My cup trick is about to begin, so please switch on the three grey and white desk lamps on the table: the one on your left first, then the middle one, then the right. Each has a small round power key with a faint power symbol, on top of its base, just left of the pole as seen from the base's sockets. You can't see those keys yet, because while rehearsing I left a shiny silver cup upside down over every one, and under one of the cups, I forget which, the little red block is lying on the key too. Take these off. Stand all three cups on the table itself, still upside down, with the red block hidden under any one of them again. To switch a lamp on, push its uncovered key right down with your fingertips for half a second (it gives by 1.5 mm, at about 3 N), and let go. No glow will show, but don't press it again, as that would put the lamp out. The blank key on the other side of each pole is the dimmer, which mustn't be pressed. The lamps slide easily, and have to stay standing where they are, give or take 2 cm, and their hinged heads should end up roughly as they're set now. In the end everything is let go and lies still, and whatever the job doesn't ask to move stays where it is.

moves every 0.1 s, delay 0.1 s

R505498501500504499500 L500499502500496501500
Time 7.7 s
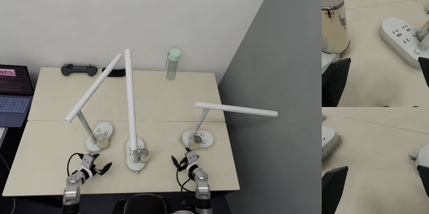C558 R542737334452536580587507549082e561725254 L453735323558540571582476447082e434722249

R509497503499508499500 L499499505501491502500
R516493503499515498488 L499497507501485503500
R520491503499518498488 L498496509502482503500
R522489500499520498493 L498495510501480504483
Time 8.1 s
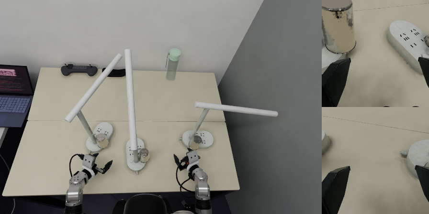C558 R547736335465538586593505536071e560726254 L452735326545541580590479461082e437725249

R524490498498521498500 L498495510501480505483
R524489498498521498500 L498495510500480505491
R524490498498520498500 L498496509500479505500
R524491501498520498500 L499497509499479505500
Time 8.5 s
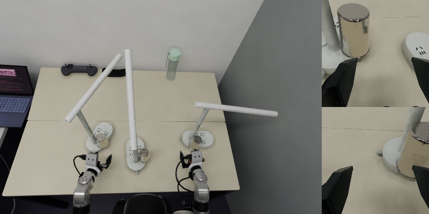C558 R554733335485540591599504514070e557728256 L451733330524541588597484482066e443729252

R524492504497520498500 L499499508498480506500
R516495503498513498500 L500500504498488505500
R513498504497511498500 L500501504498488505500
R512498506498510498500 L500499506499487505500
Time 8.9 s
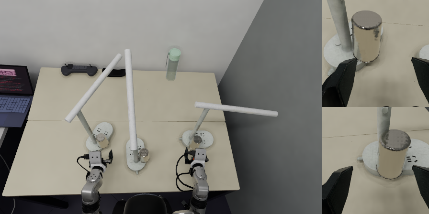C558 R561730336506542591600502493070e554729262 L450732332499543590599489506066e451732259

R510498507498509499500 L503498506500489504500
R507502502498505499500 L501498506499487504500
R503502500 L502498507499485504500
L503498506499489504500
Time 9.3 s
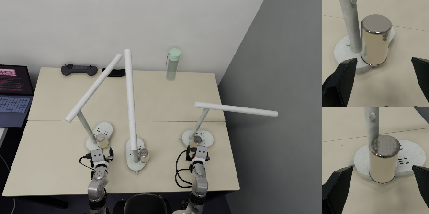C558 R564729338512543590599501486070e553729265 L449731334484543589597492521066e457733262

L502500505498489504500
L503498506498488504500
L505498507498489504500e513497513
L503498506498489504500e510496511
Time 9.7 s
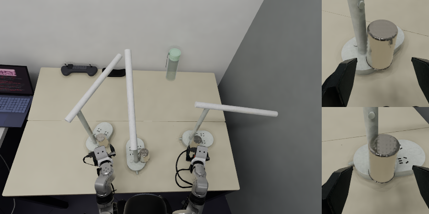C558 R564730338513543589599501485070e553729265 L448730336467543584592496538066e463733267

L505497507499489503500
Re505498498 L508496506500494502500
Re505498498 L506497504
R496500501 L506497503
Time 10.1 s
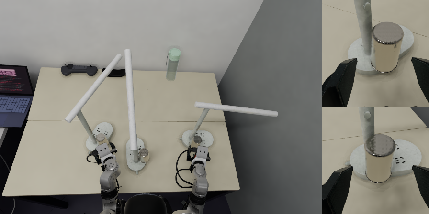C558 R565730338514543589599499485070e553729265 L447731337455544578587500550066e466732270

R497500501 L507497503
L507496503
L507496503
L505497502
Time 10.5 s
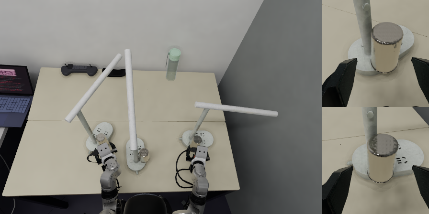C558 R564730338513543589599500485070e554728265 L448730338456543578587500549066e466732270

L503499501
L502499500
hold
hold
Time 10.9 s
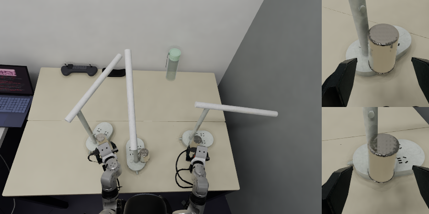C558 R564730338513543589599500485070e554728265 L449730338456543579587500549066e466732270

hold
hold
R503504508 L496503508
R505508517 L492507516
R506513523 L487510523
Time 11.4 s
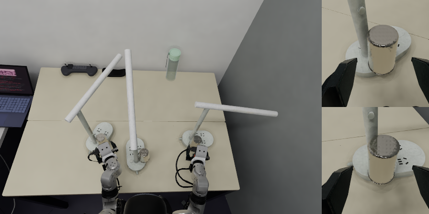C558 R564730340513543589599501485070e554728265 L448730340456543579588501548066e466732271

R507515525 L486512524
R506512520 L488510518
R505509514 L491508512
R504507509 L493506508
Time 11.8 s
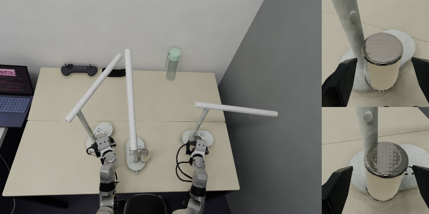C558 R566735348513543589599501485070e555727269 L445734347457543579588501548066e462730274

R503505508 L493505508
R503503506 L494503505
R502501504 L496501504
R502500502500500500467 L497499502501499500471
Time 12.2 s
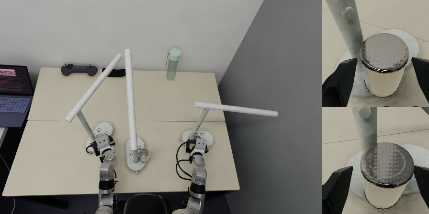C558 R566737350513544589599501485070e555726270 L444736349457544579588501548066e462729275

R501498501500500500467 L497499502501499500471
R501498500500501499480 L497498501501500500484
R501498500501501499488 L498498501500500500489
R501498500501500500488 L498498500500500500489
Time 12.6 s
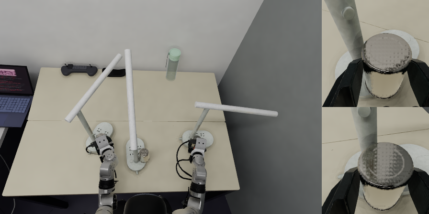C558 R566737351513544589599501485049e555726271 L443736349457544579588501548049e462729275

R500498500501500500488 L498498500501499500489
R501487499 L499488500
R501477498 L500477500
R501469498 L502470500
